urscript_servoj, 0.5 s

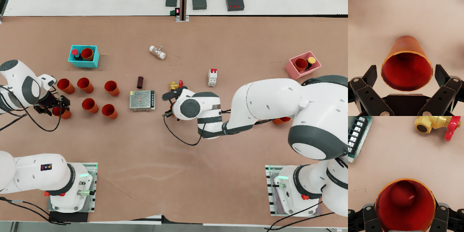R joints 59 33 -1 -116 -43 162 74, 345 33 44, 35 16 -92, 40 -92 -1, 66. L joints 11 -1 8 -159 0 147 0, 321 631 62, -16 -6 -99, 31 -95 0, 89. Camera -39 29 1061, 32 2 -95, 1 -100 -1
servoj([1.0275, 0.5680, -0.0127, -2.0320, -0.7524, 2.8319, 1.2962]) # right
rq_move(64) # right
servoj([0.1854, -0.0173, 0.1461, -2.7675, 0.0016, 2.5656, -0.0072]) # left
rq_move(0) # left

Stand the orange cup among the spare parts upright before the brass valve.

servoj([1.0297, 0.5680, -0.0151, -2.0329, -0.7538, 2.8339, 1.2984]) # right
rq_move(0) # right
servoj([0.1851, -0.0244, 0.1463, -2.7695, -0.0011, 2.5689, -0.0047]) # left
rq_move(115) # left
